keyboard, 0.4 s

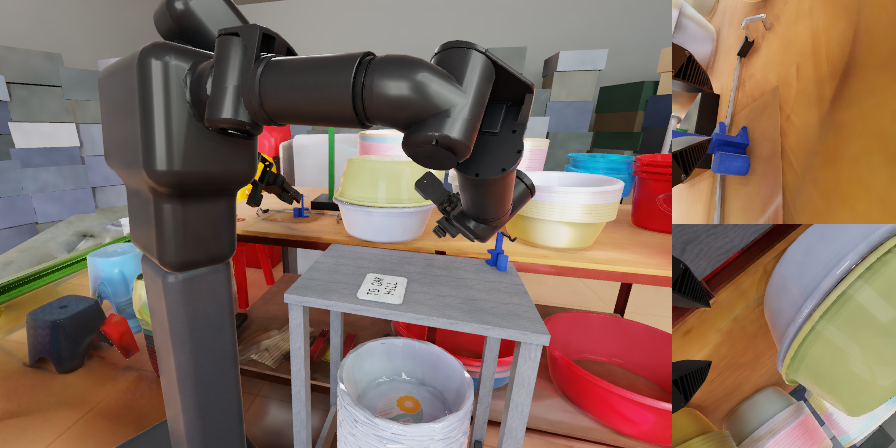R 298 243 859, 12 35 93, 71 -68 16, 44. L -159 273 1277, 57 64 52, -78 22 58, 38. Camera 360, 0 28 96, 100 0 0

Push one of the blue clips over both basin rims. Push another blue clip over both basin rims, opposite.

R> d12 f7 s10 i2 e4 j5 x7 L> a16 f10 w13 i7 j2 x1
